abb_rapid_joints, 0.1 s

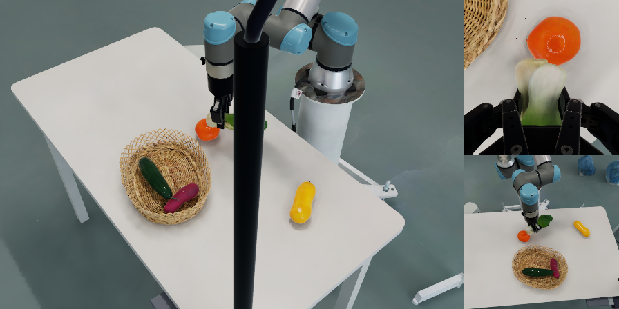R joints 136 -95 -118 -57 90 73, 415 244 97, -1 0 -100, -46 -89 0, 48. Camera 572 1229 1012, -13 -67 -73, -98 18 0
MoveAbsJ [136.2,-95.1,-117.8,-57.2,89.8,73.3], vmax, fine, tool0;
g_MoveTo 48.0;

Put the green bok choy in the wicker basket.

MoveAbsJ [133.7,-97.6,-108.8,-63.5,89.8,77.5], vmax, fine, tool0;
g_MoveTo 8.6;
